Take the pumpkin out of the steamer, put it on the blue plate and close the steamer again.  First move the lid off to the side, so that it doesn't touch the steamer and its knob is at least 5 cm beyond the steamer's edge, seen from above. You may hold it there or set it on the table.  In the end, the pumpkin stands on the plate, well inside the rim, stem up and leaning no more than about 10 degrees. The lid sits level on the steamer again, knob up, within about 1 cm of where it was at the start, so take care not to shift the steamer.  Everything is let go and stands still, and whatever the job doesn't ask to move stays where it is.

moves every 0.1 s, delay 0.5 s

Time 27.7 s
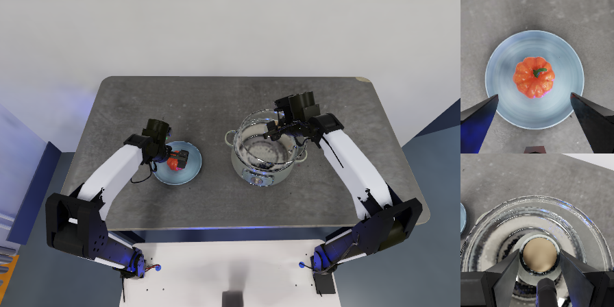C560 R538669370474578556591501542045 L447698355508592538597501477088

R503508504502502499490
R502507504
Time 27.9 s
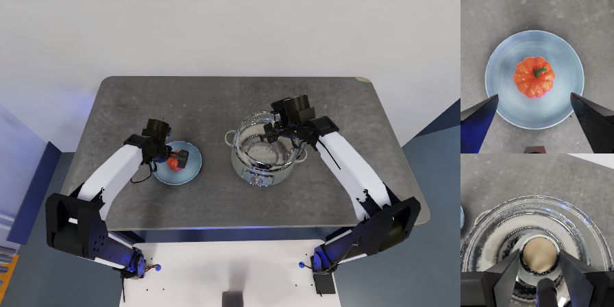C560 R534671368474579556591500542045 L447698355508592538597501477088

R502506504502502499490
R503506503502502499490
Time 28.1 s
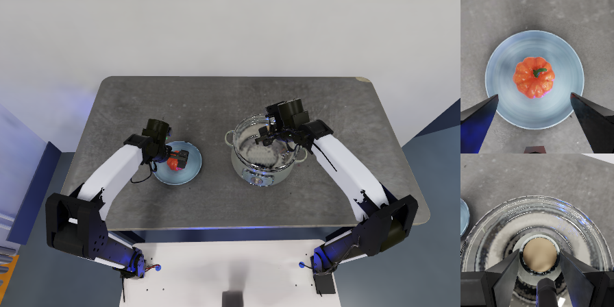C560 R533674368474579555591501542045 L447698355508592538597501477088

R502507503
R502504503
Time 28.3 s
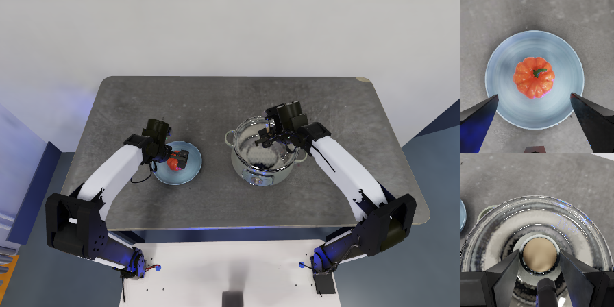C560 R533676368474579556591501542045 L447697355508592538597501477088

R502501504
R503500503
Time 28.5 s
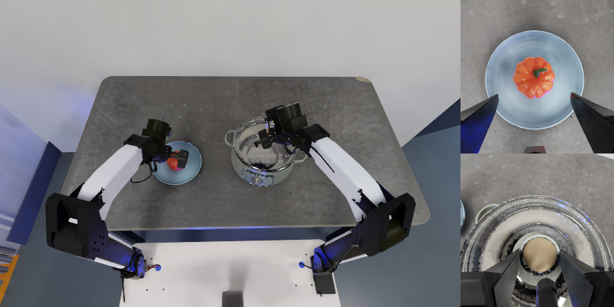C560 R533678368474579556591501542045 L447697355508592538597501477088

R503500503
R503501503
